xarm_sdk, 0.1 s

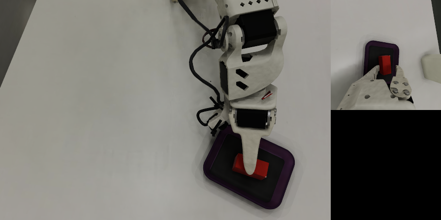R 339 60 40, 56 11 -82, 78 -39 48, 32. Camera 429 -44 379, -42 -1 -91, 3 100 -3
arm.set_servo_cartesian([339.0, 60.4, 40.4, 149.4, -17.7, 73.7])
arm.set_gripper_position(236)

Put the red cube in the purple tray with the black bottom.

arm.set_servo_cartesian([328.2, 59.6, 74.9, 147.4, -18.7, 74.3])
arm.set_gripper_position(255)
